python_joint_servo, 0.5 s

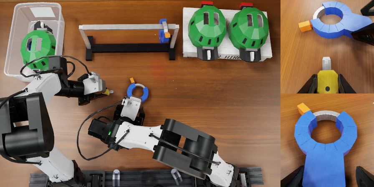R joints 68 124 72 -36 53 86, 260 48 19, 74 -28 -61, -34 -94 1, 59. L joints 9 107 56 -38 50 94, 313 162 51, 11 -77 -63, -99 -11 -5, 25. Camera 30 32 894, 31 -1 -95, -2 -100 0
right.servo_j([1.180, 2.163, 1.260, -0.629, 0.933, 1.499])
right.gripper.move(0.059)
left.servo_j([0.163, 1.868, 0.970, -0.668, 0.875, 1.638])
left.gripper.move(0.025)

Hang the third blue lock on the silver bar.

right.servo_j([1.178, 2.167, 1.283, -0.628, 0.909, 1.497])
left.gripper.move(0.000)
